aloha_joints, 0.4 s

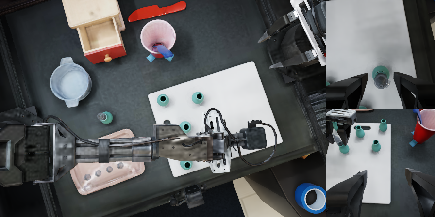R joints 6 -68 59 -2 49 2, -15 -263 219, -5 76 -65, 100 7 0, 61. L joints -18 40 -29 3 57 -10, -178 -120 82, -6 -37 -93, -99 17 0, 43. Camera -106 25 753, 8 -3 -100, -32 -95 0
[-0.307, 0.692, -0.509, 0.058, 0.988, -0.172, 0.70, 0.103, -1.190, 1.032, -0.028, 0.859, 0.038, 1.00]

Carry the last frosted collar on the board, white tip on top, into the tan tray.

[-0.307, 0.694, -0.507, 0.058, 0.986, -0.173, 0.65, 0.103, -1.190, 1.032, -0.028, 0.859, 0.038, 1.00]
